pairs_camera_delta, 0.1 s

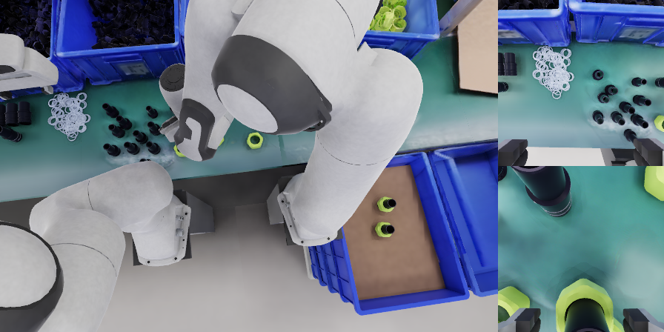R -156 -127 857, 1 22 98, 82 -55 12, 62. L -501 -167 615, 0 23 97, 99 -14 4, 78. Camera 865, 0 -23 -97

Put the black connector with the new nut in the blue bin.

R: position x=+5 y=+1 z=-6 rotation rx=-0.3 ry=+0.0 rz=+0.0 grip=+2 | L: position x=+0 y=+0 z=+0
